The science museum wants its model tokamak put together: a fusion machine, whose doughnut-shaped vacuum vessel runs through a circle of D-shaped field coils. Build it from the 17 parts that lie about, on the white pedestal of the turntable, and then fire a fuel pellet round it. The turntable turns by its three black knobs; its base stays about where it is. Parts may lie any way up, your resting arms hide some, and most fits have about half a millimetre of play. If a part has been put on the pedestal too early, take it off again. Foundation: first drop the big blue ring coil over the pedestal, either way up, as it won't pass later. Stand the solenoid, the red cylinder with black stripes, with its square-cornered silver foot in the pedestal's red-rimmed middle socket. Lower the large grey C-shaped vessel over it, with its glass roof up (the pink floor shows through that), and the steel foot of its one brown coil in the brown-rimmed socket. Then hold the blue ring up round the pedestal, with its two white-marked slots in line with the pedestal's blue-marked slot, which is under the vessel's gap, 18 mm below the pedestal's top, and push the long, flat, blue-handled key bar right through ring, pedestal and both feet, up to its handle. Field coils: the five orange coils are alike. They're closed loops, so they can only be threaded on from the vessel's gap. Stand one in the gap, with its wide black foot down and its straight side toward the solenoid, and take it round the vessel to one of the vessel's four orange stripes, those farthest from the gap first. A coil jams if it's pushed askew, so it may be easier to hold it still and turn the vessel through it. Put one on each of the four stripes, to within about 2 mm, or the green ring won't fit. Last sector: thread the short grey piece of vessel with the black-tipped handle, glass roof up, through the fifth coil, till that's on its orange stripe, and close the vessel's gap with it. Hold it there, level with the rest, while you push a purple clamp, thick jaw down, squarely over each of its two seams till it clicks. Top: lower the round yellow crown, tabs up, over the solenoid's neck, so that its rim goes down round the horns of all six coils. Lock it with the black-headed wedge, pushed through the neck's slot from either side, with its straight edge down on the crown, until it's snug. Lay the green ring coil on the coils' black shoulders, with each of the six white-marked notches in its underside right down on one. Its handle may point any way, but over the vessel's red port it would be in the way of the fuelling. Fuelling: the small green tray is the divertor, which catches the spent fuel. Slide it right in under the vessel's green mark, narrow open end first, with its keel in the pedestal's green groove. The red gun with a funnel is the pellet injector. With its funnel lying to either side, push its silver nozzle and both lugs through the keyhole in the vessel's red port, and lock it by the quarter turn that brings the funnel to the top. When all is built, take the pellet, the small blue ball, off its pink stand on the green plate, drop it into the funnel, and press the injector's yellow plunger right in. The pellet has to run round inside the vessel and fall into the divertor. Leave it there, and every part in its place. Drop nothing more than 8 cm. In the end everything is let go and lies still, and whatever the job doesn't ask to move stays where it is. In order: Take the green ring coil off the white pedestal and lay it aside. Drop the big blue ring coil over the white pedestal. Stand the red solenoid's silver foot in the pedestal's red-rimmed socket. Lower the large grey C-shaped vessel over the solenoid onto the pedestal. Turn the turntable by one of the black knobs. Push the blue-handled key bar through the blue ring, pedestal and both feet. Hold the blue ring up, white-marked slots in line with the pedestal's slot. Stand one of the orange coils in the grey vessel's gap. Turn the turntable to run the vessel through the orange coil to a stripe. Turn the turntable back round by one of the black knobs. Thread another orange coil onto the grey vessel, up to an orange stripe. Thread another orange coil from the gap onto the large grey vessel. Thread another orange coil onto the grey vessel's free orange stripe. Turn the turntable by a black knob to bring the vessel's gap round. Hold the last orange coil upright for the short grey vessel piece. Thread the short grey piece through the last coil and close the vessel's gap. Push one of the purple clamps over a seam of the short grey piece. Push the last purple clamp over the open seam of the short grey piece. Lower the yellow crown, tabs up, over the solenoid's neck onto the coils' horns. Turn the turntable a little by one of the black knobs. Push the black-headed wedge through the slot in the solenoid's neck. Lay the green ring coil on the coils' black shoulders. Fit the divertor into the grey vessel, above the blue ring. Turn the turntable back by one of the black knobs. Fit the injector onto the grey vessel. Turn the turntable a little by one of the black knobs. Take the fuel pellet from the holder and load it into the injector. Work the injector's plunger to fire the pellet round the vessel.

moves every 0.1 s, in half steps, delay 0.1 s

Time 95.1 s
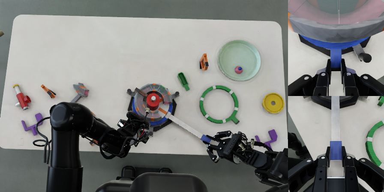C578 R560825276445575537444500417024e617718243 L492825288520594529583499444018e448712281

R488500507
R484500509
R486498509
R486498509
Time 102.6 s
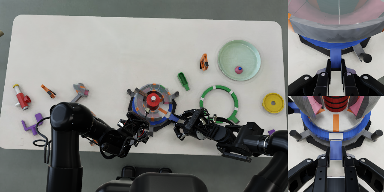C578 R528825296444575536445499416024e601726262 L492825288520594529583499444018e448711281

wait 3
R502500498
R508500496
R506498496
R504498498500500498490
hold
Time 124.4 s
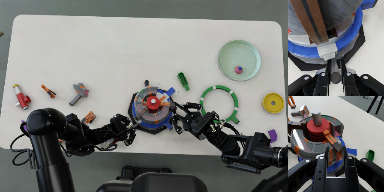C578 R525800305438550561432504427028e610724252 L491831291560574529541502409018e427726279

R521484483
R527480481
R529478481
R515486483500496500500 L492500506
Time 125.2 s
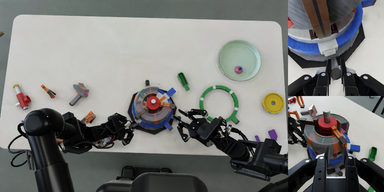C578 R528796296433550555437502422028e615720247 L487831292562575525538500408018e425725278

R500498496500498502500 L475498529
R500498494498496502500 L477498527500498498500
R502500494 L475498531
L481500523
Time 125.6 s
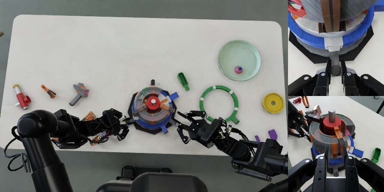C578 R528796295431550553439500421028e615719246 L483831296562574525538499408019e421725277

R502498500500498500500 L489500521
R502498498 L489500523
R502498500500498500500 L489500525
R500498500 L489498525
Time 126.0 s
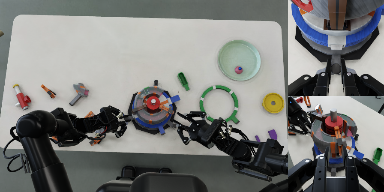C578 R527796293430550551441499419028e615719246 L482831299562574525538499408019e421725277

R502500500500498500500 L489498523
R502500500 L489498523
R504498504 L491498518
R504498504 L495500514
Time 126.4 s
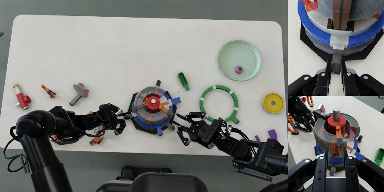C578 R527796293429550549442499418028e615719246 L481831301562574525538499408019e421725277

R504498504 L494500510
R502498504 L494498510
R502498504 L496498508
L496500508
L496500508
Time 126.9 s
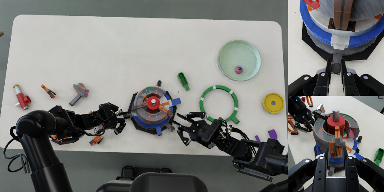C578 R527796293429550550442499418028e615719246 L481831301562574525539499408019e420725277

L496498506
hold
hold
hold
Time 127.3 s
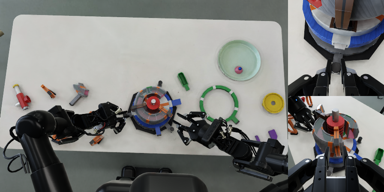C578 R527796293429550550442499419028e615719246 L481831302562574526539499408019e420725277

hold
R492508508500496500500
R485514517500492500500
R483512517500494500500
R485508511
R484510507500496500500
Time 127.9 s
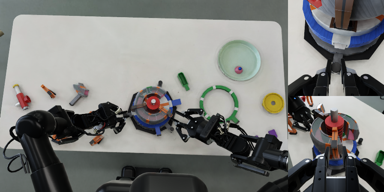C578 R525798296428550548444499417028e613720249 L480831302562574526539499408019e420725277

R486510507
R490508504
R488508505
R488508505
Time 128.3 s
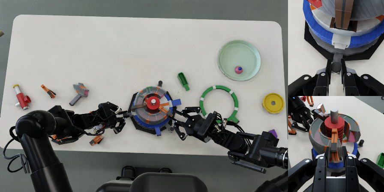C578 R523799298428550547445499416028e611722251 L480831302562574526539499408019e420725277

R490506502
R494504500
R496504500
R498504500500498500479
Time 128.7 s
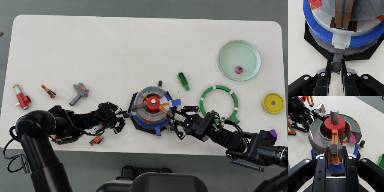C578 R522800298427550547445499416028e611723252 L480831302562574526539499408019e420725277

R498502498500498500479
R498500498500500500488
R498500498500500500495
R498500498500498500495
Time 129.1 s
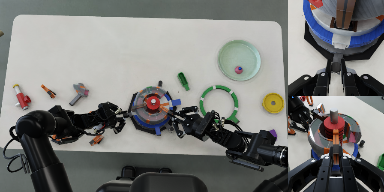C578 R522800299428550547445499416013e610723252 L480831302562574526539499408019e420725277

R498500498500498500495
R498498500
R498496500
hold
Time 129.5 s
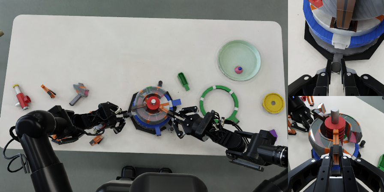C578 R522800298427551546446499416013e610723252 L480831302562574526539499408019e420725277

hold
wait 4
L502500494
R502500500 L503502488
R502500500498498502490 L505502482
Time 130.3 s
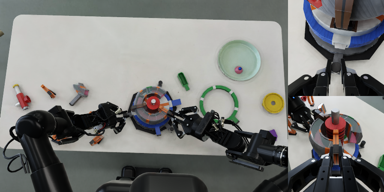C578 R522800298427551546446499416013e610722252 L480831302561574527540500409019e420725277

L505500480
R504500504500500500504 L507500478
L507502480
R500500500500498500490 L507502480
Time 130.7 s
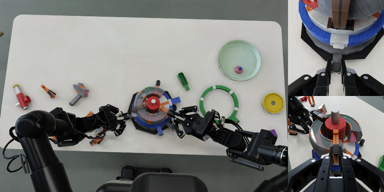C578 R522800298427550546447499415013e611722252 L481831299561574527540500409019e420724277

L507502480
R502500500500500500504 L509502478498504500500
L507500480
R500502500500500500490 L509500480
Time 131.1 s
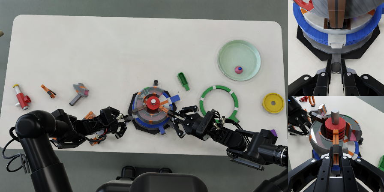C578 R522800298426550545447499415013e611722252 L482831297561574527540500408019e421724277

L509502482
R500502498500500500504 L511502479
L511502477
L511502477498504498500
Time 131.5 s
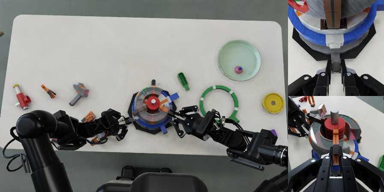C578 R522800299426550545447499415013e611722252 L483831295561574527540501408019e421724277

R500500500500500500490 L509500482
L511502481
R500500500500500500504 L513502479
L513502477e496508498
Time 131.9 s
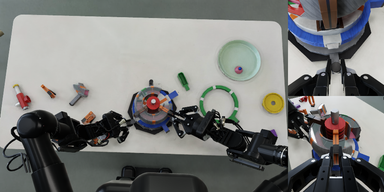C578 R522800298426550545447499415012e611722252 L484831293562574526539500408019e421725277

L513500477e496508498
R500500500500500500490 L513500479498502500500
L511502481
R500500500500500500504 L511502481
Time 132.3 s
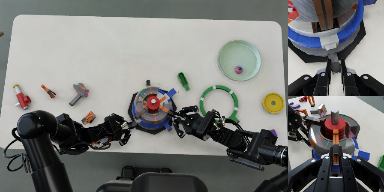C578 R522800298426550545447499415013e611722252 L486831290562574526539500408019e421726277

L511502483498504498500
R500500500500500500490 L515502481
L515502481
R500500500500500500504 L515502479
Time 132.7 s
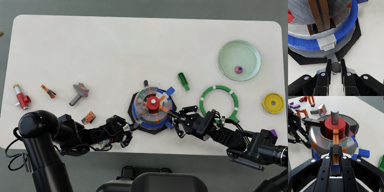C578 R522800298426550545447499415013e611722252 L488831288562574525538500407019e422726277

L513500481
L513500483
R500500500500500500490 L515502481
L517502481
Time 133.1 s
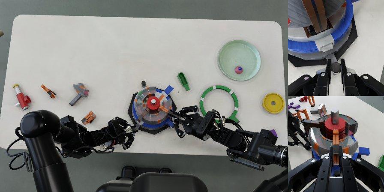C578 R522800298426550545447499415013e611722252 L490831286562574525538500407019e423727278

R500500500500500500504 L517502481498504500500
L515500483
R500500500500500500490 L511500485
L513500485
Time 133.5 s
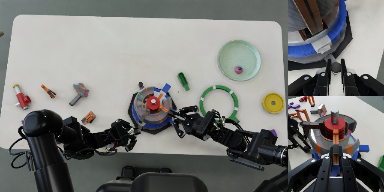C578 R522800298426550545447499415013e611722252 L492831284562574525537500407018e425727278

R500500500500500500504 L517500485
L517500485
L517500485
R500500500500500500490 L517500485498504498500
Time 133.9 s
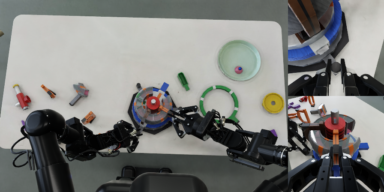C578 R522800298426550545447499415013e611722252 L494831283562574524537500407018e426728279

L515500485
R500500500500500500504 L515502487
L517502487
L517502487
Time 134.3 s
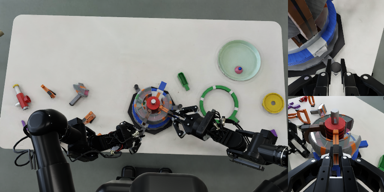C578 R522800298426550545447499415012e611722252 L497831281563574523535499406018e428729279

L515502489
L515502489
L513502489
L513502489500502500500
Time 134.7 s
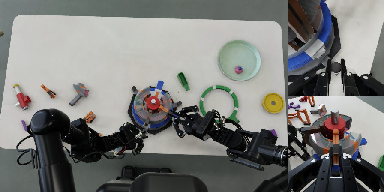C578 R522800298426550545447499415012e611722252 L500831281563574523535499406018e429729279

L516502491
L517502489
L517500489
L517500489
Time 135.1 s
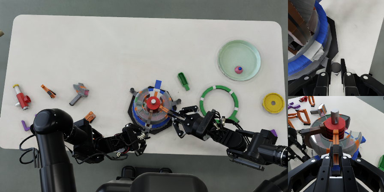C578 R522800298426550545447499415012e611722252 L502831280563574524535500406018e431730280

L514500491
R500500500500500500490 L516500491498504500500
R500500500500500500504 L518502491
L520502491e502510498
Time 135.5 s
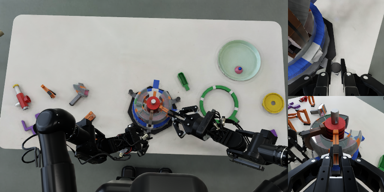C578 R522800298426550545447499415012e611722252 L505831279563574523535500406018e433731280

L518500491e500510498
L516500493
L514500493
R500500500500500500490 L512500493
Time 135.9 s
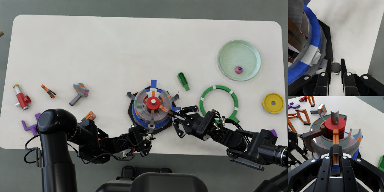C578 R522800298426550545447499415012e611722252 L508831279563575523534500406018e434732280

L508500494
R500500500500500500504 L504500494
L504502494
L504502494
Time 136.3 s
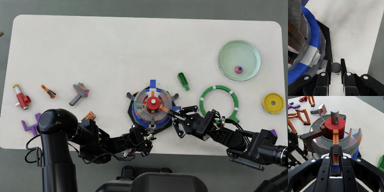C578 R522800298426550545447499415012e611722252 L508831279563574523534500406018e434732280

L504500494
R500500500500500500490 L502500494
L500500494
R500500500500500500504 L500500494
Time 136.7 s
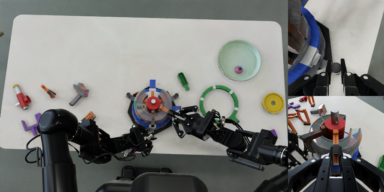C578 R522800298426550545447499415013e611722252 L509831279563574523534500406018e434732280

R498500498 L502500496
R498500498500500500490 L502500496
L500500496
R500502498500500500504 L500500496
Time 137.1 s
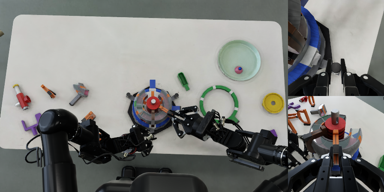C578 R522800298426550545447499415013e611722252 L509831279563574523534500406018e434732280

L500500496
R500502500500500500490 L502500496
L502500496
R500500500500500500504 L500500496
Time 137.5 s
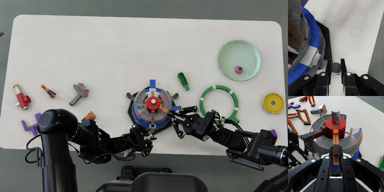C578 R522800298426550545447499415013e611723252 L509831279563574523534500406018e434732280

L500500496
R500500500500500500490 L500500496
L502500496
R500500500500500500504 L502500496
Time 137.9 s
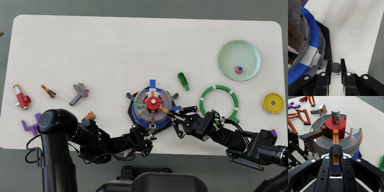C578 R522800298426550545447499415013e611723252 L509831279563574523534500406018e434732280

R500500500500500500514 L500500496500502500509
R500500500500500500509 L500500496500502500509
R500500500500500500505 L500500498500500500506
hold
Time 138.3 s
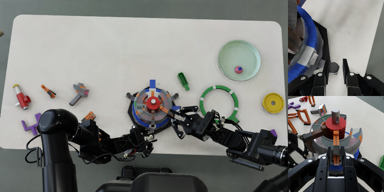C578 R522800298426550545447499415021e611722252 L509831278563574522533499406027e434732280

hold
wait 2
R514492491 L488488499
R525482485 L478474495
R535478482 L474466493
